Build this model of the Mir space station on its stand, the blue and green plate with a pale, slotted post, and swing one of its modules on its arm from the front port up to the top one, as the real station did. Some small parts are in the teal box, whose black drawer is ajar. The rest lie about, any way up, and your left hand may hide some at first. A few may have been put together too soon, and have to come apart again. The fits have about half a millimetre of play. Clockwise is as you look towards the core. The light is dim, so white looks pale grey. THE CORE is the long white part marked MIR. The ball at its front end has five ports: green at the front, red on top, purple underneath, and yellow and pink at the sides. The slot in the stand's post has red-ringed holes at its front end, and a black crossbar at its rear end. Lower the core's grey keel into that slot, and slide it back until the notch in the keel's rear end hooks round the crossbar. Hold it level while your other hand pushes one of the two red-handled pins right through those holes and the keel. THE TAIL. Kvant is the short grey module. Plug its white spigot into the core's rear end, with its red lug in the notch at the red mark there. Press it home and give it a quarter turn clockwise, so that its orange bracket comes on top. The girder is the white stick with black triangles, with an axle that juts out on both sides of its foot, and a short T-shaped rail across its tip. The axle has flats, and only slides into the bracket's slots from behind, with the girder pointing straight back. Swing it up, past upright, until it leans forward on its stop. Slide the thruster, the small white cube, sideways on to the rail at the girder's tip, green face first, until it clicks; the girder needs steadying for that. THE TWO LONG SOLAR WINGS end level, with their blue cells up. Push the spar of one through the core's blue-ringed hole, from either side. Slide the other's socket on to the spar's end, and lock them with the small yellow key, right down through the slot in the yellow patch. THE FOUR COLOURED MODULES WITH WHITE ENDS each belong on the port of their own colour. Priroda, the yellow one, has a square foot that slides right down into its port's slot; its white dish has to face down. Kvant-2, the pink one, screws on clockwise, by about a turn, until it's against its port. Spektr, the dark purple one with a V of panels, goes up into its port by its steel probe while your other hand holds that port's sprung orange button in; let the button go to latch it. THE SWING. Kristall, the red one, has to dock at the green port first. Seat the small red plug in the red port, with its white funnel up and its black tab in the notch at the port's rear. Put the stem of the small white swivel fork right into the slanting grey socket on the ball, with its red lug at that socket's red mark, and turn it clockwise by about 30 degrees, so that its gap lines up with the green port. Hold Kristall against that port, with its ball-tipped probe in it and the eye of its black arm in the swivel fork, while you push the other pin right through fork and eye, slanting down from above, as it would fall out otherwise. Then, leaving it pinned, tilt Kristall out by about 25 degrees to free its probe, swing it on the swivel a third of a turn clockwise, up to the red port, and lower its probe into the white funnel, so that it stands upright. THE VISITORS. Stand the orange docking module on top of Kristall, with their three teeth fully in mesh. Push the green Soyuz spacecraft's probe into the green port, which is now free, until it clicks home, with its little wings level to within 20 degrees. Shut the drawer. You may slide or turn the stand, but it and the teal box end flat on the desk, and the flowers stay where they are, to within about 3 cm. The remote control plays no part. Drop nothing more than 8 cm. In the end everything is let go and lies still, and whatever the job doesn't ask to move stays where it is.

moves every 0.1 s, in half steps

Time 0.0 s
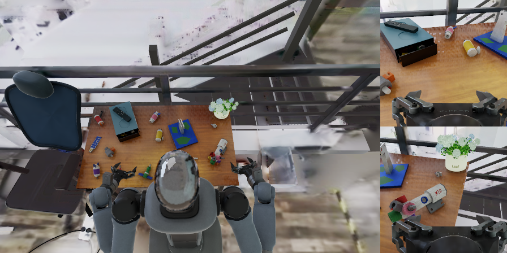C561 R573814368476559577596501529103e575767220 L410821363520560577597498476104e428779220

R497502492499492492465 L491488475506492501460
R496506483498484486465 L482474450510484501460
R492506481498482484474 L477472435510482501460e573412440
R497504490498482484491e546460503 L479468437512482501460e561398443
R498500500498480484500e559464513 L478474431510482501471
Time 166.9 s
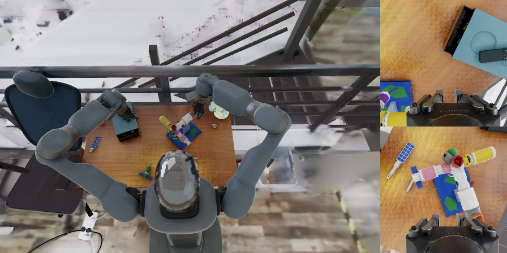C561 R509774414487599502460493592031e580674351 L420794426521595522431498573021e374687330

R505550442497518510500 L460534481492516515500e550450524
R500530462497510506500 L471516491495508509500
R503530460495510505500 L471522491495508509500
R501538454497516508500 L468530484493516511500e537478524
R503550440495518509500 L463542476488518513500e543478531
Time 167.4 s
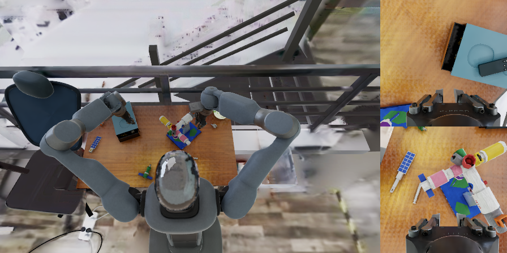C561 R510782404482598502473493596031e589677348 L414801422515598515441497580021e382680335

R501550438495516509500 L458538479490516515500
R503550438495516509500 L462538481490518513500
R503550438495518511500 L462540477488518513500
R503552438493518511500e531512479 L462542479488516513500
R503552438493518509500e522506480 L464544480488518513500
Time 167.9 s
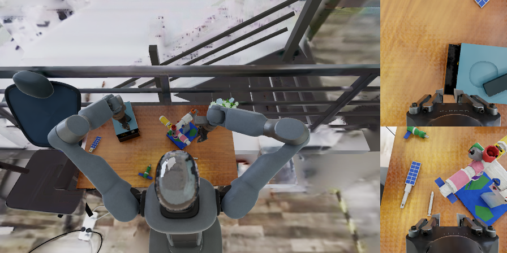C561 R511796389472596501491496600031e600684343 L404812416505600502457500590021e388680342

R505548442495518507500 L462544479490518513500
R502528462497510506500 L475526489495510507500
R498536468496506504500e498496502 L489532495
R491550473497510506500e489498511 L494544501498502502500
R494562461497512506500 L494556497e509528529
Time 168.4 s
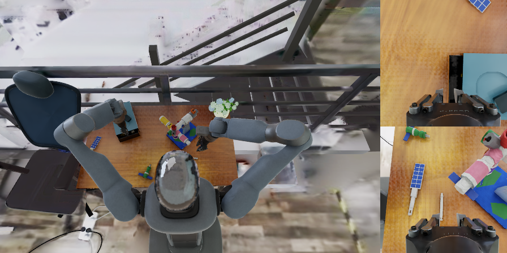C561 R510807380467594502502498600031e602686343 L400823413500600498463502593021e390684347

R487566472498506504500 L496530504
R480564486e467518544 L496508502
R478558497e458508547 L497500506
R488544503 L497500506
R490534503 L498500504
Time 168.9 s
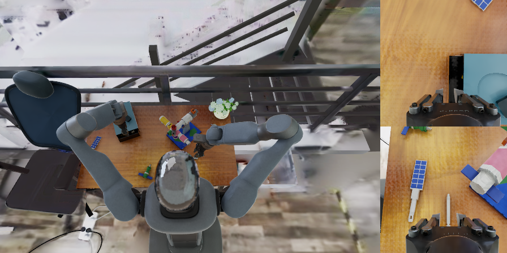C561 R506821376466594501503500600031e596691352 L399825413500600498463502593021e391686348

R489530505 L500498504
R489526505e473500521
R491520505e472494519
R497516506
R497512506
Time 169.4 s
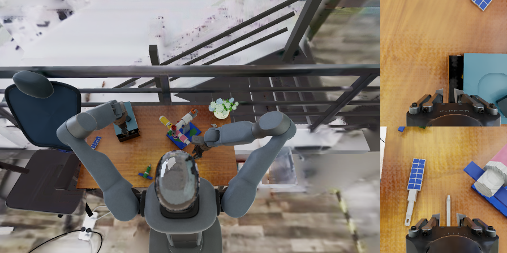C561 R504827377466594501503500600031e591692356 L399825413500600498463502593021e391686349

R496512504
R495510505
R495510505e483496510
R495510505e483496510
R499506506
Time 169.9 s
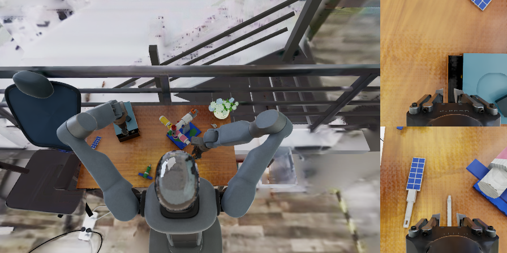C561 R503829376466594501503500600031e589693358 L399825413500600498463502593021e391686349

R499502506
R499502506
R499500506
hold
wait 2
L500516498
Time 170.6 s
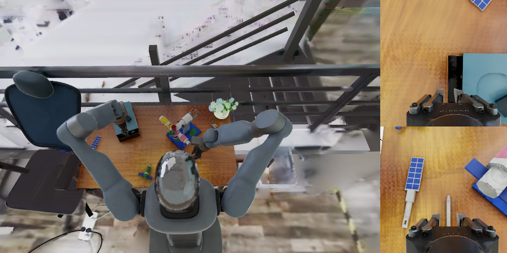C561 R503830377466594501504500600031e589693359 L399825414500600498463502593021e391686349

L500526498
L503530494
L504518498
L504514498
L506514501
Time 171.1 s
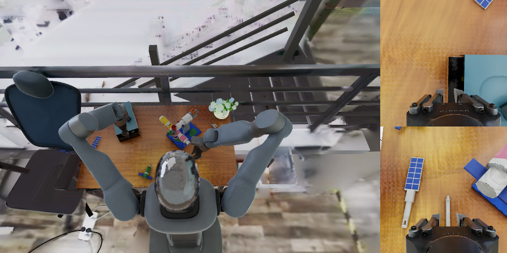C561 R503830377466594502504500600031e589693359 L399830413499600498463502593021e391689350

L506516499
L504514498
L504514498
L504514498
L504514498
